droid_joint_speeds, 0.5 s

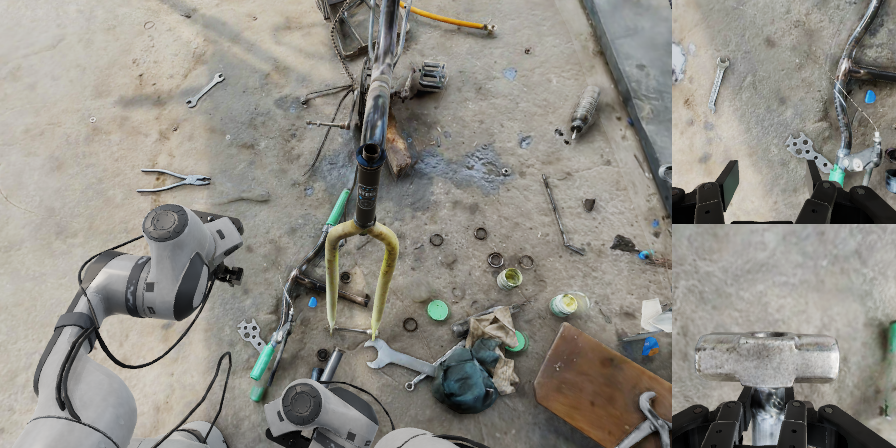R joints 108 -4 -44 -160 -8 155 -94, 154 39 85, 0 -1 -100, 25 97 -1, 28. L joints 8 -28 -10 -152 -5 124 3, 379 291 262, 1 0 -100, -4 -100 0, 61. Camera 163 -11 1253, 37 6 -93, 16 -99 0

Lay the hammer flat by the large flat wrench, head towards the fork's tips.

[-0.25, -0.15, 0.05, 0.01, -0.12, -0.15, 0.62, 1.00, 0.00, 0.00, 0.00, 0.00, 0.00, 0.00, 0.00, 0.31]
